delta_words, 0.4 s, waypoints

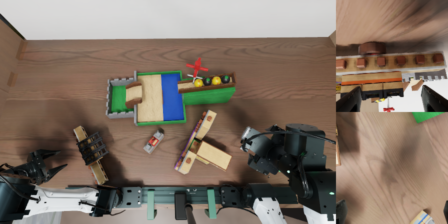R 280 590 108, -2 87 50, 50 -42 76, 89. L -419 717 75, 57 69 45, -57 -6 82, 58. Camera 806, -2 94 34, 100 2 0

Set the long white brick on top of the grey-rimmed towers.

R right 0 open 1 L right 20 down 10 near 12 tipnear 1 cw 3 tipright 4 close 1
